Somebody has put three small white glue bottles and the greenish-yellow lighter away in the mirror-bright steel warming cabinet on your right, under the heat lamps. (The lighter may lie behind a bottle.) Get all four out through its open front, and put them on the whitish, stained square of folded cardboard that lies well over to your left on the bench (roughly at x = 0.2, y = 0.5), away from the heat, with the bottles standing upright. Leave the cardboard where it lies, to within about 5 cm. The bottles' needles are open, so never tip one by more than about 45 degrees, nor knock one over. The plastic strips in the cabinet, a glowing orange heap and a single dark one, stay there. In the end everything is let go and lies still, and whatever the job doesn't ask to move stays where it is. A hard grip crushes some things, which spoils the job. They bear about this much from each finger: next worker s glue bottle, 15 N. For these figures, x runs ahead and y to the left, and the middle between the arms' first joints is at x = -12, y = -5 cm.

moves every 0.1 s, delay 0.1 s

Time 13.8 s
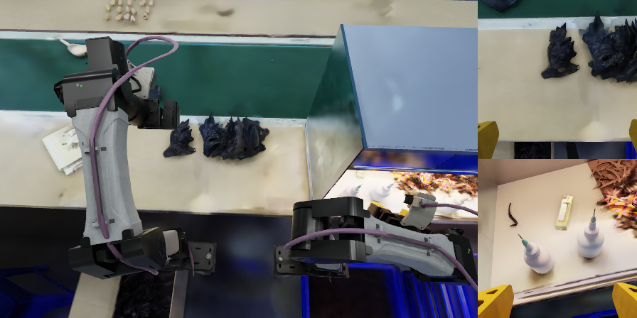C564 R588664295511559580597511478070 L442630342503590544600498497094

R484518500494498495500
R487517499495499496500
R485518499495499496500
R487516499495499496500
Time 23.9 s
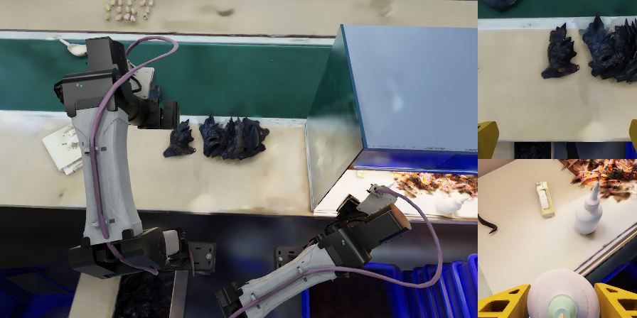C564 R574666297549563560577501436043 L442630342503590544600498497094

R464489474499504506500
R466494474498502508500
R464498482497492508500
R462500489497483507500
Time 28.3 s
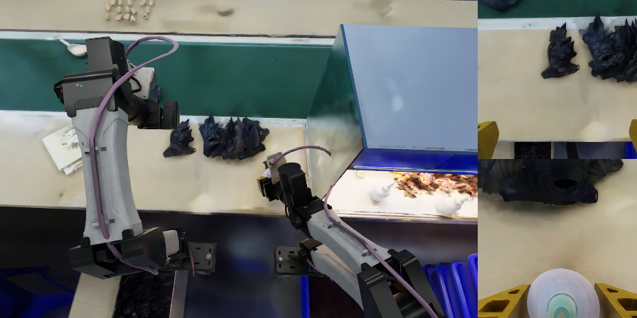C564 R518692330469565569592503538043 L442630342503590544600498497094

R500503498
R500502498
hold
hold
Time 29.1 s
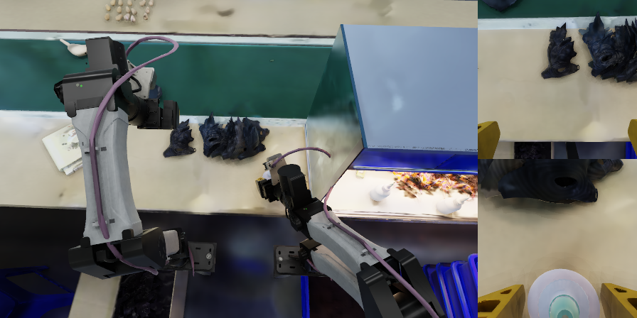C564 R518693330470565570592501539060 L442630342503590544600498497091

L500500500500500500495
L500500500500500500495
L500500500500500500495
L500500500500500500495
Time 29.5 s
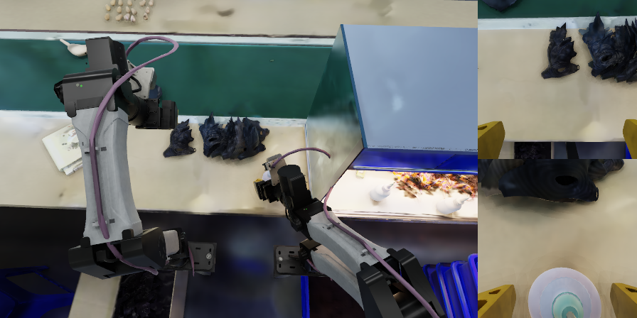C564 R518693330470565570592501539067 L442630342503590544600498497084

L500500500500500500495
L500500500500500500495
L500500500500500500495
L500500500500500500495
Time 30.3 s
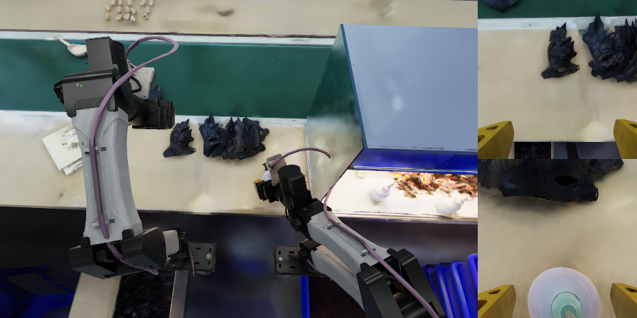C564 R518693330470565570592500539067 L442630342503590544600498497070

hold
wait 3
R504492492 L503502499
R508484483 L505504498501502500500
R509477472498500501500 L509507497501503499500
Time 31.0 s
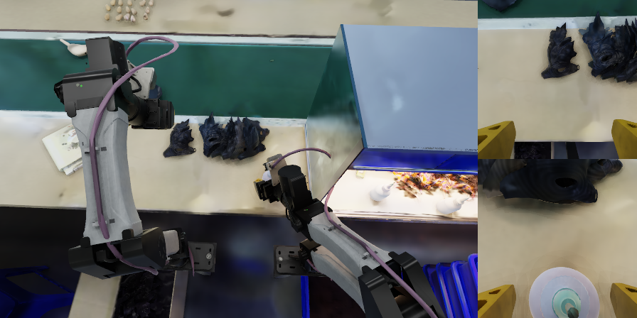C564 R519689329469561573592501539067 L443631342503590544600498497069

R511481463493500500500 L513507496502504499500
R510490461489500498500 L514504496504505499500
R510491458486501499500 L516505496505506499500
R509491455484501501500 L517507496505506498500
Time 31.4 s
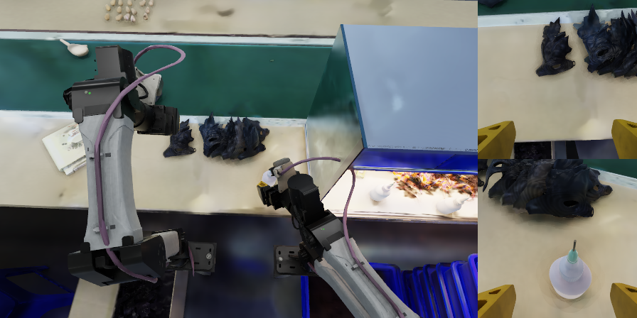C564 R519680321465557575591503541067 L445634340505590543600498493069

R510494461485502501500 L516506498504506498500
R513492461485503502500 L517506499505506498500
R516491459485504503500 L518507499505506498500
R515490464487504503500 L517506499505506497500
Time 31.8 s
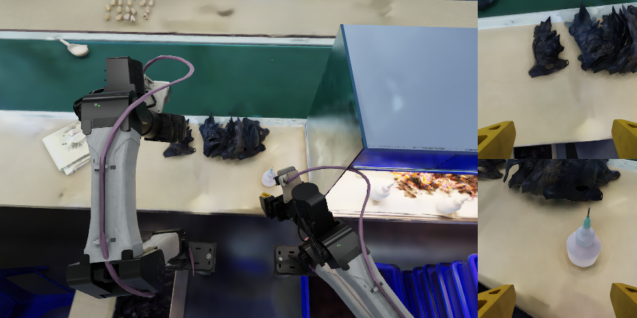C564 R520674309461562569591511541067 L450637338508589545599498487069

R520487465488505503500 L518505498505506497500
R526488466488508502500 L518506499505506497500
R524489469489507502500 L518506498504506497500
R526487470491510501500 L518507498505506497500
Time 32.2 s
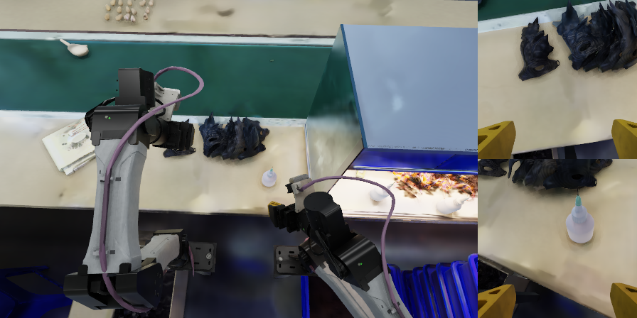C564 R525669302463563568592517535067 L454640336511588546598498481069

R529489469491512499500 L519507498505506496500
R526490471493511499500 L518507498505505496500
R528492475494515497500 L518506498505505496500
R533496479494520495500 L518506499505505496500
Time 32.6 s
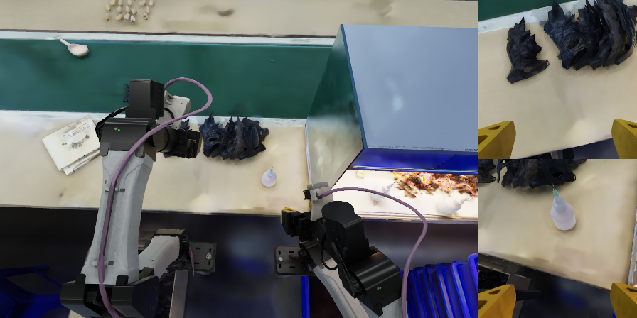C564 R533663295470565570596520522067 L459644334515586548597497475069

R533497482495524493500 L519507498505506496500
R528497482496522492500 L519507498505506496500
R524499484496521492500 L518506498505506497500
R518499485496517493500 L519506498505506496500
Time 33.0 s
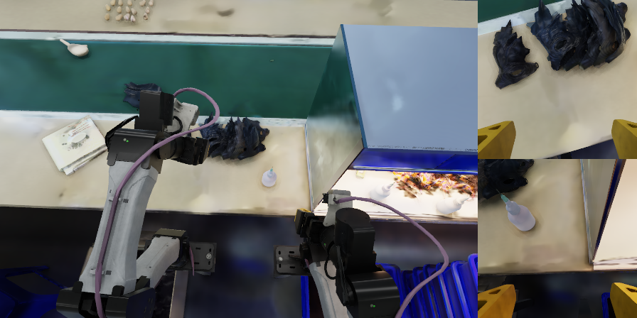C564 R544662292497568573599514491067 L463647332519585549595497470069

R516499488497515494500 L518506498505506496500
R517499490498516494500 L518507498505505496500
R519499491498518493500 L518507498505505496500
R520499492498519493500 L518506499505506496500
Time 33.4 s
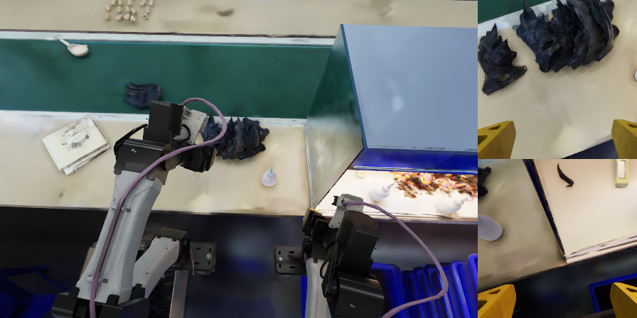C564 R551662289519570569594507467067 L468651330524583550593496463069

R522500493497520493500 L517506499505505497500
R522501496497519493500 L518506499505505497500
R527502498497519493500 L518507498505505497500
R530502501497519493500 L516507499505505497500
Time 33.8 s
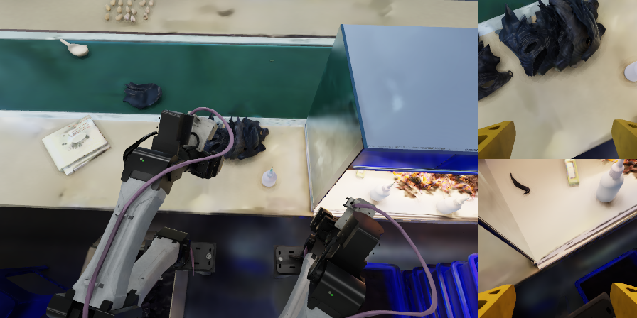C564 R558663287540570560583501444067 L473654329528582550590495457069

R535501505498516493500 L516508499505505497500
R543501506498518494500 L518509498505505497500
R536500508498511495500 L516506499505504497500
R538498509499508496500 L515506499506504497500
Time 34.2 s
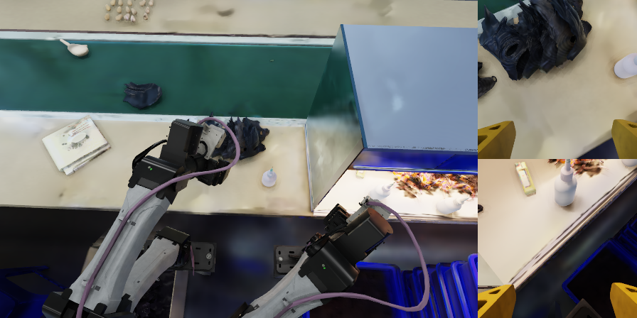C564 R569665287555569547568495427067 L478658326533580550587495451069

R543497507500509495500 L516506500506504497500
R548499507500508496500 L518509498506505497500
R547500513501502497500 L519509498506506497500
R533496514502498497500 L513504501505503497500
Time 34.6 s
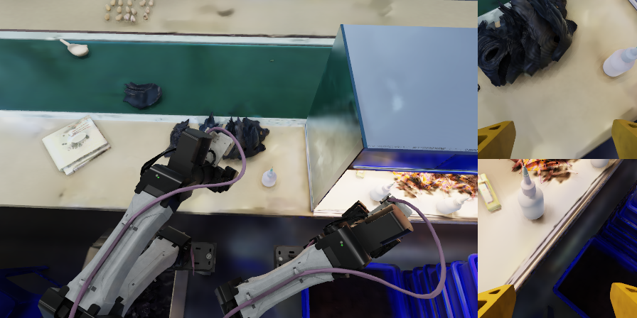C564 R581667287562570536557492418067 L482662324538578549583495444069

R535494513503498496500 L513503502506503497500
R538494512504498496500 L515504501506504496500
R545499511504499497500 L519508498506506496500
R548502511504499498500 L520509497506506496500
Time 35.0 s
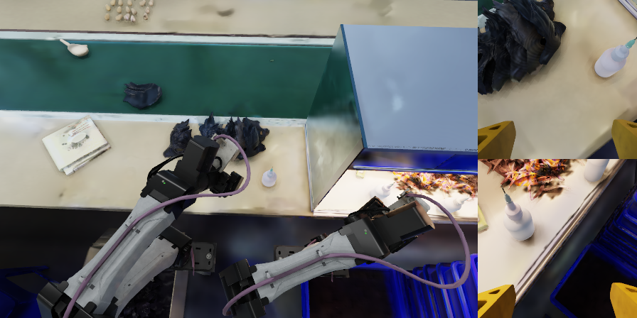C564 R592668289563570535555492417067 L486666322542576549580495440069

R549500512505497497500 L521508498507506496500
R550496512506497496500 L520507499507505496500
R551494511506497495500 L520507499507505495500
R552490512507497493500 L520506499507505495500
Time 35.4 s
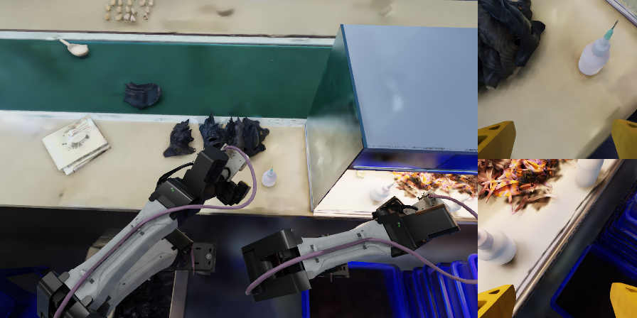C564 R607674290558573535554497416067 L493671319548574547573496432069

R555486512507497492500 L521506499507505495500
R555483512507497491500 L520505499507505495500
R542483510506497492500 L515501502507503495500
R536486508505497493500 L513500502506502495500
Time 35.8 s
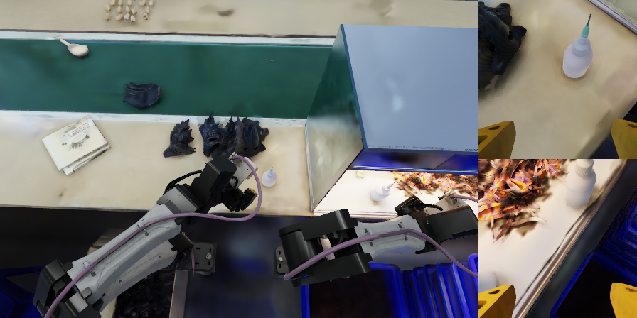C564 R620675292560571537554499416067 L497675317553571546569497427069

R532488507505497494500 L512499503505501496500
R532491506505497496500 L512501501504502497500
R528492505504497497500 L510500501504502497500
R523491505504497497500 L508501501504501497500
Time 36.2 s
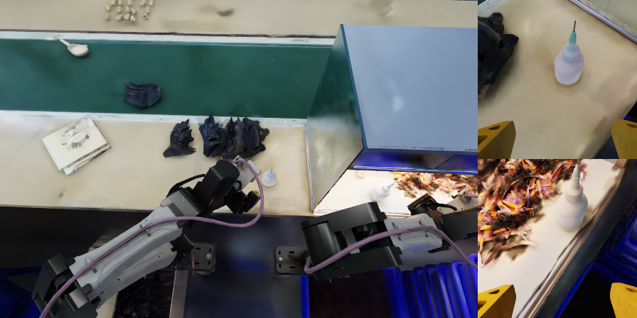C564 R628675293562568539554500416067 L500676316556568547566498425069

R520491504503497497500 L507501501503501497500
R518493504503497497500 L507500501503500498500
R517494503503498498500 L506499502503500498500
R516495503503498498500 L506500502502500498500
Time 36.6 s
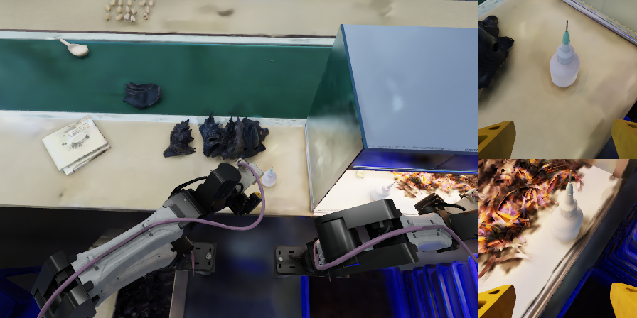C564 R633675294562567540554500416067 L502677316557567547564498424069

R516494503503498498500 L505500502502500498500
R515494502503498498500 L505501501
R512493502503498498500 L504500501
R510493502503498499500 L503499501
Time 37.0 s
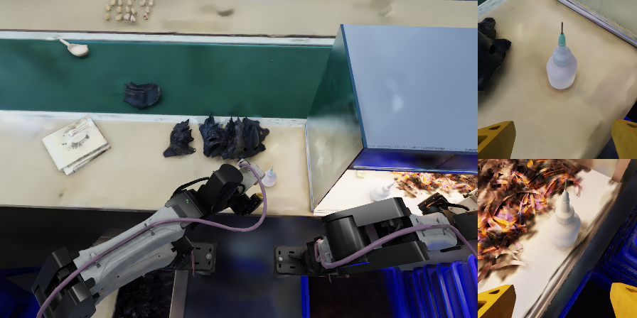C564 R635675294563566541555500416067 L503677316558567547564499423069

R508494502502498499500 L502498502
R507494501 L502498502
R506495501 L502499502
R506495501 L502499501
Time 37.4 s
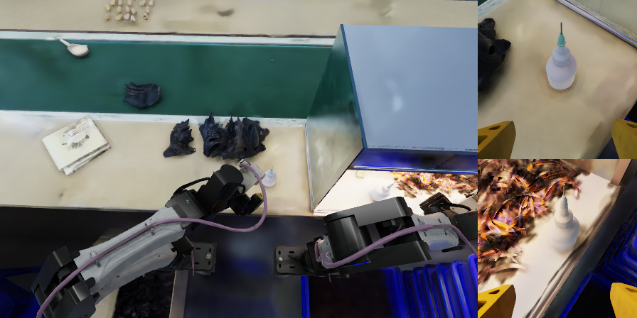C564 R636675294563566541555500416067 L503677316558566547564499423069

R505497501
R502499501
hold
hold
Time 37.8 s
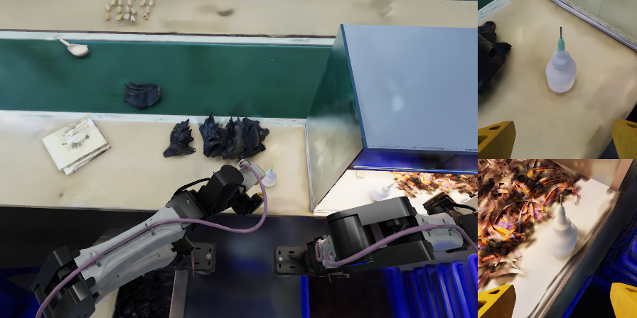C564 R638674294563565543556501417067 L503677316559565548564499424069

hold
hold
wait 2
R503504501 L503503503
R506507503 L506506505
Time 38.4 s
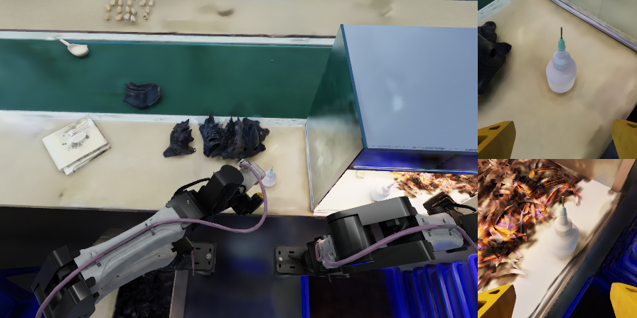C564 R638674294563565543556501417067 L503677316559565548565499424069

R512512507 L512511510
R517514511 L516514514
R523515513 L521513518
R525514516501501497500 L523511520503501496500
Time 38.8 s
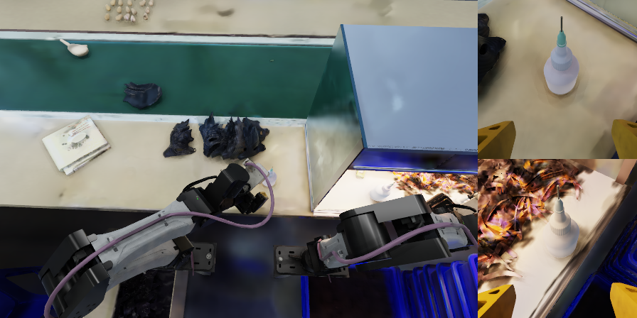C564 R641679295560567543557503418067 L506683318556569546565499424069

R526513517501502496500 L525508521504501495500
R525511515501502496500 L525505521505501494500
R519506512500502496500 L519501517504501495500
R517504510500503496495 L518497516504501495495
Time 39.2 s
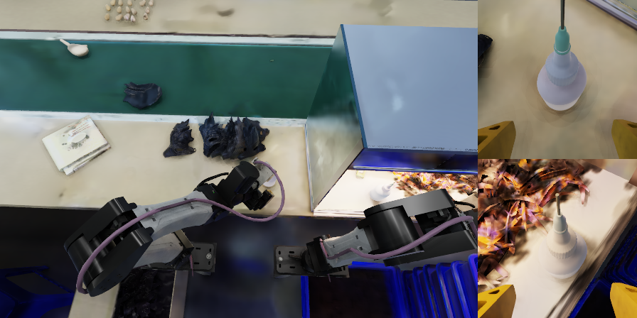C564 R647686300559567544558503418067 L511691323555570545565499424069

R515504509500503496495 L517495516504500495495
R514506509500502497495 L517497515504501496495
R512507508500502498500 L517496515504501496500
R509503506500502498500 L514491513504500496500
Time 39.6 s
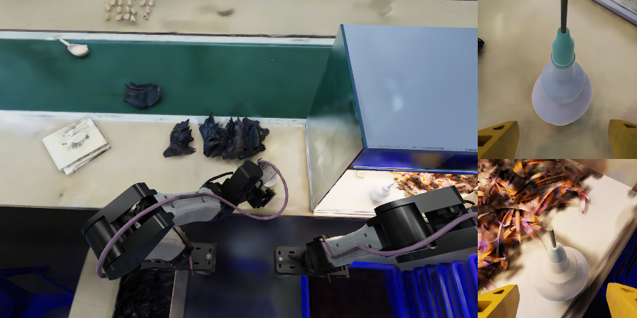C564 R651688302560566544557502418061 L514694325556569546565499424064

R508501506500502498500 L514490513504500496500
R508502506500502498500 L513491512503501496500
R508504507500502498500 L513494512503501497500
R507506507 L512496511502501497500
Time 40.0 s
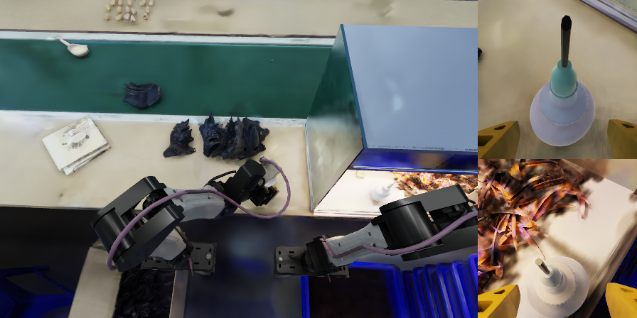C564 R653689303561566544558502418060 L516695327557568547565499424063

R506505506 L512495511502501497500
R506502505500503498500 L511493510503501497500
R505500504500503498500 L510491508503501497500
R503499503 L508490507502501497500
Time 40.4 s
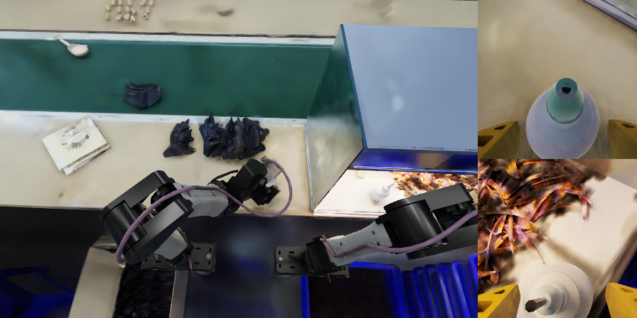C564 R654691304561566544557502418060 L518696328557568547565499424063

R502499503 L507491507
R502500503 L506492507
R502500503 L507492506
R501500502 L506494504
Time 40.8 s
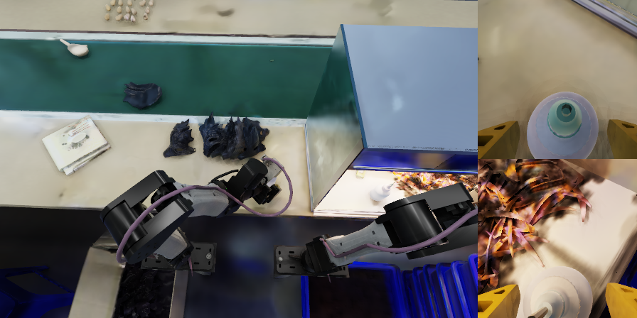C564 R655691304562565544557501418060 L519695329558567547565499424063

L503497502
hold
hold
R499502500
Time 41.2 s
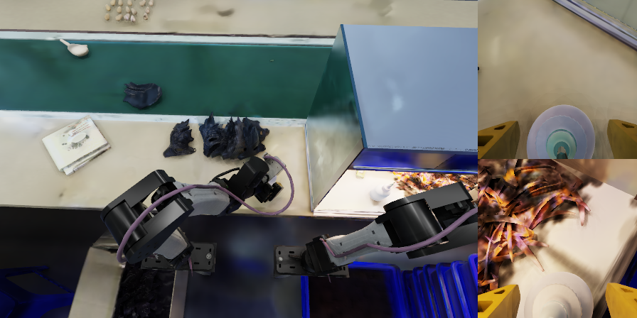C564 R655690305563564543555501417060 L520694329559565547564498423063

R498502500
R498502500
R498502500
R498502500
R499502500
R498502501
R497502502
R497502502500499501495 L500501500500500501495
R497502501500499501495 L500501500500500501495
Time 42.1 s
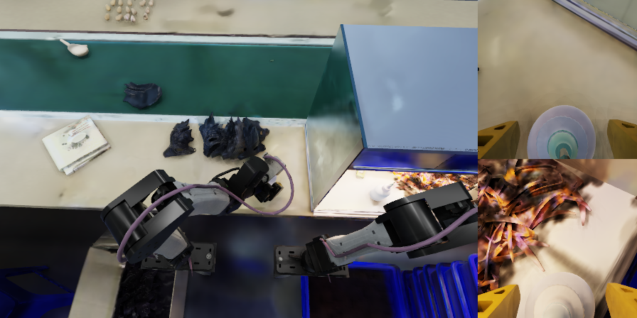C564 R655691305563565543556501417059 L520694329559565547564498423062

R498502500500500501495 L499501500500499501495
R498502500500500501495 L499501499500499501495
R498502500500500501495 L499501499500499501495
R498502499500500501495 L499501499500500500495
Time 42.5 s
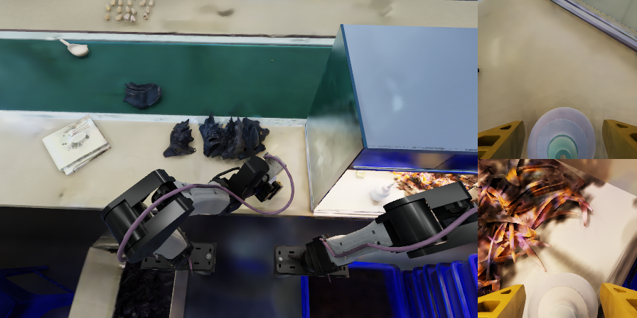C564 R655691305563565543556501417052 L520694329559565547564498423055

R498502499500500501495 L499501500500499500495
R498501499500500501495 L499501500500500500495
R498501500500500501495 L499501499500500500495
R498501500500500501495 L499501500500500500495
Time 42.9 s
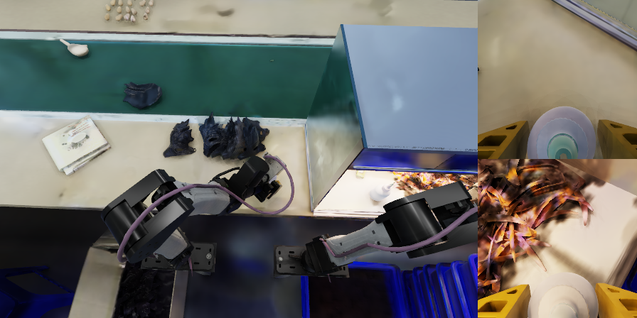C564 R655691305563565543556501417044 L520694329559566547564498423048

L499501499500500500495
L499501499500500500495
L499501499500500500495
hold
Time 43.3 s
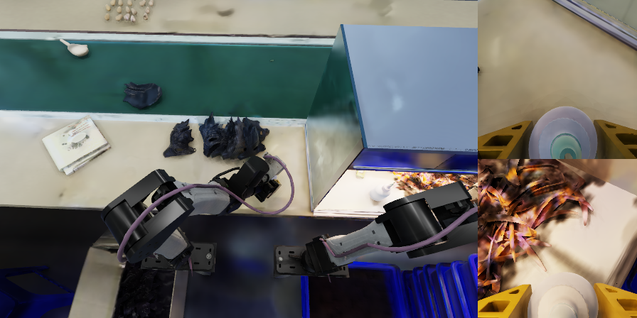C564 R655691305563565543556501417043 L520694330559566547564498423042

hold
hold
hold
hold
hold
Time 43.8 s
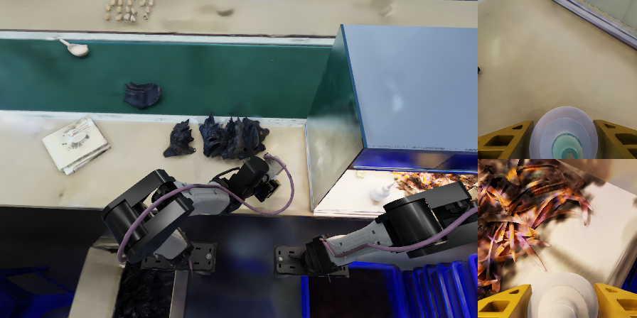C564 R655691305563565543556501417043 L520694330559565548564498423041

R499494499 L499493500
R499487499 L498484500
R499475499 L488477501499497501500
R499463498 L480470504500494500500
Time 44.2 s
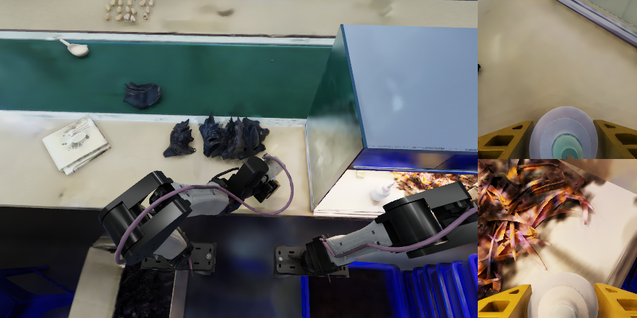C564 R654691305562566543556502417043 L519693329558567547564498423041

R494456495502499498500 L473471507500492500500
R492451492504498494500 L469477507499491500500
R486455491504498493500 L467486506498491501500
R481466491503498494500 L466491504497491502500
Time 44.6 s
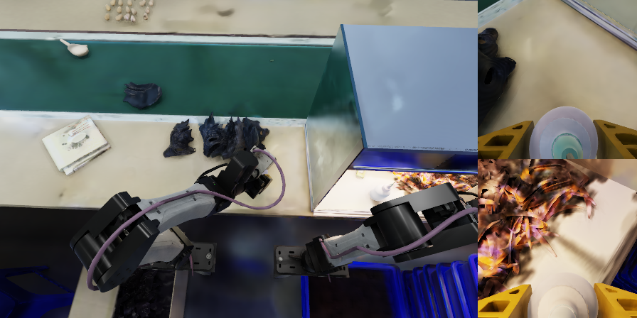C564 R649682304560567544556504417043 L509685331554565553571498430041

R485479493502498496500 L475496500497494502500
R487483494501498496500 L478499498497496502500
R491482495501498495500 L481500498497497501500
R491480494501499494500 L481498499498496500500
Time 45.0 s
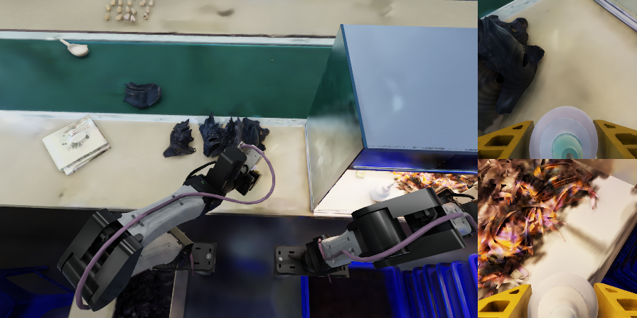C564 R642680302558568545557506418043 L502684332549567555576498435041

R494477495501499493500 L485496499499497500500
R500479496501499492500 L492495498
R501481497501499493500 L494496499
R501483497501499493500 L493497499499500500500
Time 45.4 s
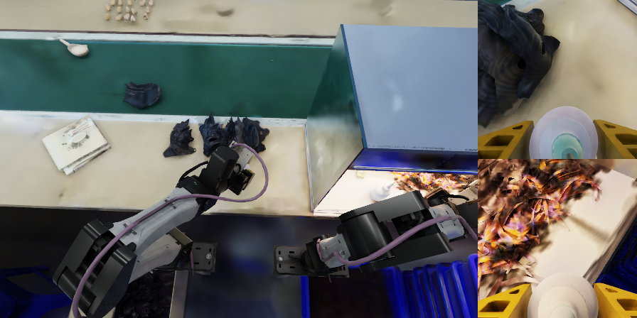C564 R638679301558568545557506418043 L497684332546568557579498438041

R500482497501499493500 L492496500499499499500
R500481497501499493500 L492495500
R500480497501499493500 L492496499500499499500
R502481497501499493500 L494496499
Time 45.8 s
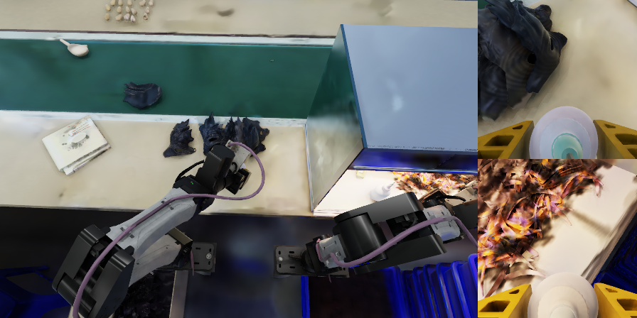C564 R636678301558568545557506418043 L494683333544569558580498441041

R503483498501499493500 L497497498
R506484498501499493500 L500496499
R507484498501499493500 L501496499
R507483499501499493500 L501496499
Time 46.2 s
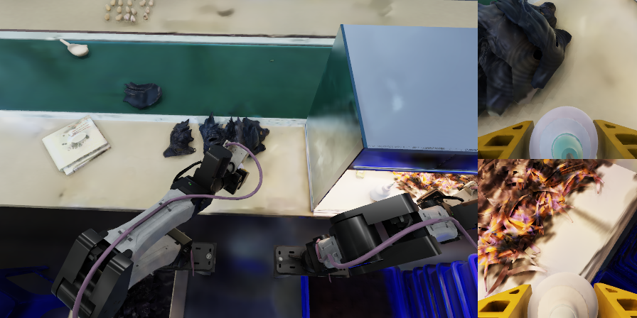C564 R635678301558568545557506418043 L493683333544569558581498441041

R508483499501499493500 L501496499
R507484499501499493500 L501496500
R507487500501499494500 L501497500
R506490501501499495500
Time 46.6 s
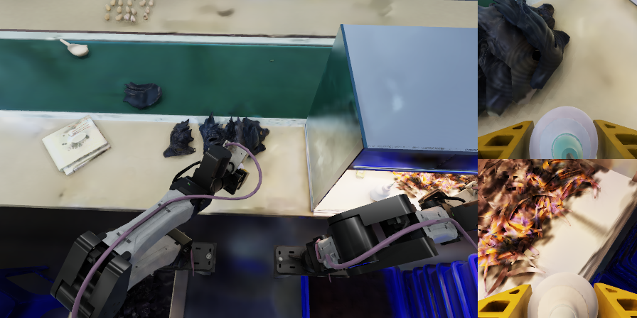C564 R635676300560567545557504418043 L493683333545569557580497440041

R505493502501499497500 L501498501
R504494501 L501498501
R503496501 L501498502
R503496501 L500498502
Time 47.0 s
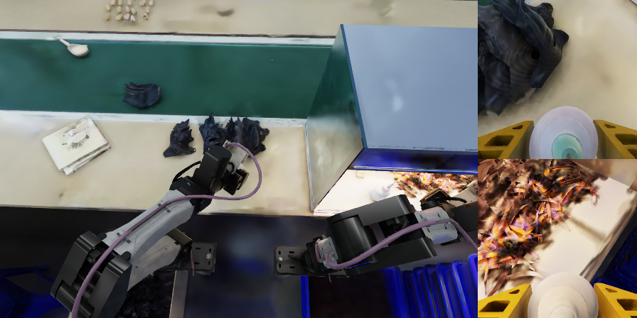C564 R636675300561565546558504419043 L493683332545569557580497440041

R503496501 L501498502
R502497501 L501498501
L501498501
L501498501
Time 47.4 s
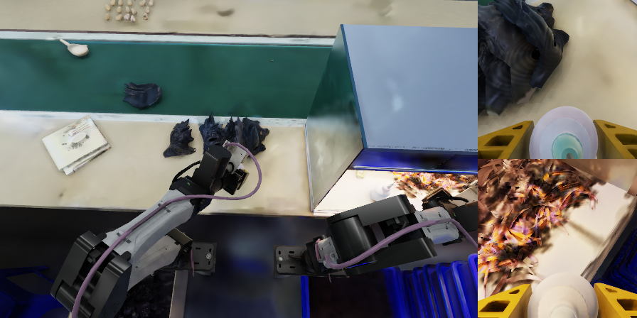C564 R637674300562564546558503419043 L493683332545569557580497440041

L501498501
L501498501
R491500498 L491497502500497500500
R482499496 L482495503500495500500
R468497494499501501500 L468495504499491500500
R456502492498501503500 L460496503498490501500
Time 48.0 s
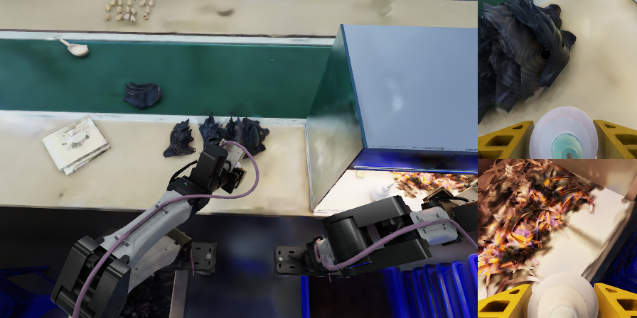C564 R634670300564561547558501419043 L489681334542567560583497445041

R462510492498501505500 L470501499497493502500
R460515491497501507500 L470504496496494502500
R457518491496502508500 L467504495496494502500
R462519492496502508500 L471504496496494501500
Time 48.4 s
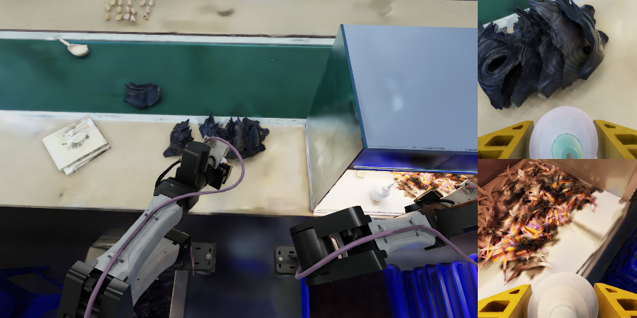C564 R626667298566559547558500419043 L479679336536568564588497453041

R460515492496502508500 L470503496496493502500
R458517490496502508500 L469504495496494501500
R463520490496502509500 L474503496496495501500
R459520490496502509500 L471500497498494501500
